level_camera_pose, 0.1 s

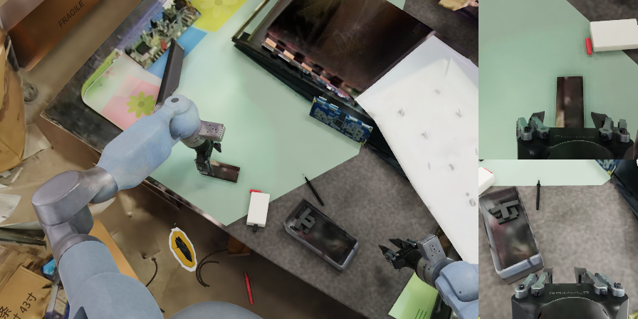R 394 1273 229, -24 87 44, 87 0 49, 32. L -68 1322 478, 25 97 -6, -26 1 -97, 73. Camera 1669, 0 94 35, 100 0 0
R598818307476587544587500549032 L483831369525597494474501403073

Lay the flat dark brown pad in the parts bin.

L484837368525597494474500403074
